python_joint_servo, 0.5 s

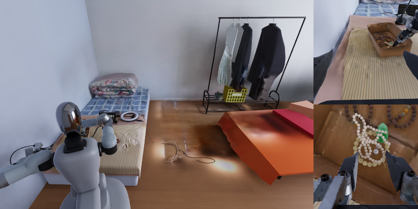R joints 31 91 -86 52 136 -36 31, 682 103 46, 40 17 -90, 40 -92 0, 37. L joints -25 28 83 -134 -72 -8 -5, 424 342 248, 93 -23 -28, -24 -97 -2, 92. Camera -924 -256 1275, 82 -29 -49, -33 -94 0
right.servo_j([0.546, 1.580, -1.508, 0.913, 2.370, -0.634, 0.544])
right.gripper.move(0.037)
left.servo_j([-0.437, 0.492, 1.447, -2.338, -1.264, -0.138, -0.086])
left.gripper.move(0.092)

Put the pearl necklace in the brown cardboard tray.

right.servo_j([0.543, 1.582, -1.510, 0.906, 2.365, -0.633, 0.533])
right.gripper.move(0.049)
